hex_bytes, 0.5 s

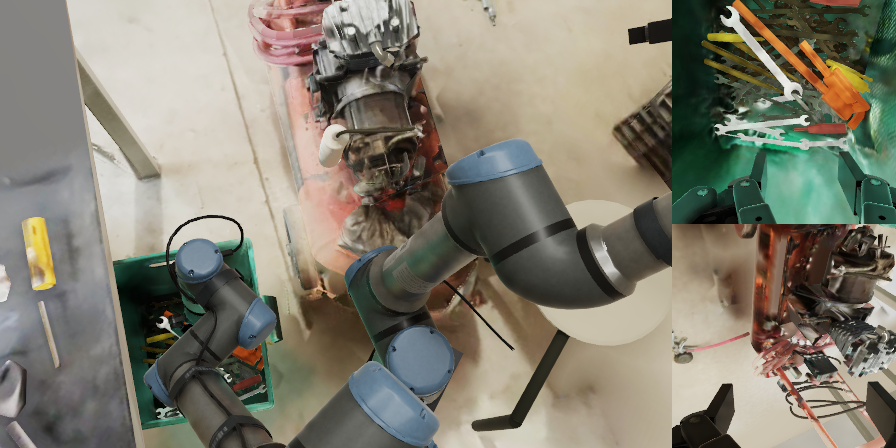R 431 890 512, -53 80 29, -83 -42 -36, 88. L -251 1434 168, -10 96 -26, 95 17 27, 50. Camera 1716, 0 97 26, 100 0 0

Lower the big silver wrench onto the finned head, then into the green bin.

80080080080080080000081C8545D58628339CF6E2
